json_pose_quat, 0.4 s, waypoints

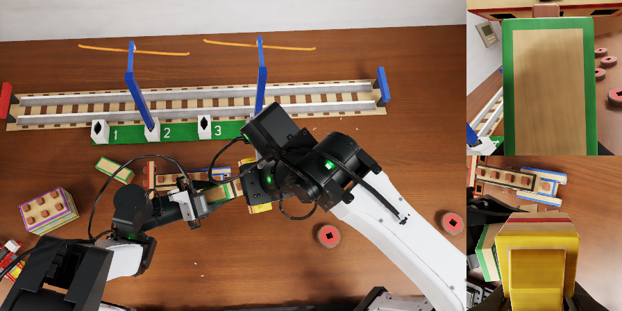R 235 -23 244, 20 31 -93, 25 -93 -26, 30. L 251 28 164, 27 -96 -2, -92 -25 -28, 31. Camera 29 22 899, 37 -1 -93, -4 -100 0
{"right": {"position": [0.235, -0.023, 0.244], "rotation": [0.147, -0.976, -0.110, -0.119], "gripper": 0.030}, "left": {"position": [0.251, 0.028, 0.164], "rotation": [0.337, 0.503, -0.509, 0.612], "gripper": 0.031}}

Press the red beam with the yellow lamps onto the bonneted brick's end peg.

{"right": {"position": [0.228, -0.016, 0.252], "rotation": [0.166, -0.969, -0.133, -0.123], "gripper": 0.000}, "left": {"position": [0.248, 0.025, 0.160], "rotation": [0.342, 0.500, -0.516, 0.606], "gripper": 0.000}}
